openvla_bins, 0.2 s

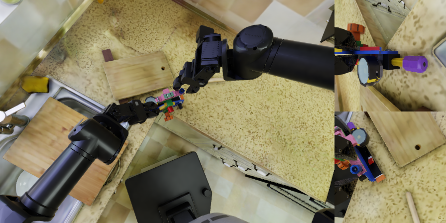R 60 -83 669, -20 24 95, 97 18 16, 35. L -43 -12 734, 54 -11 83, -38 -92 13, 6. Camera 799, 14 -19 -97

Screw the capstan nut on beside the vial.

128 128 129 127 125 128 84 128 128 128 128 128 128 0
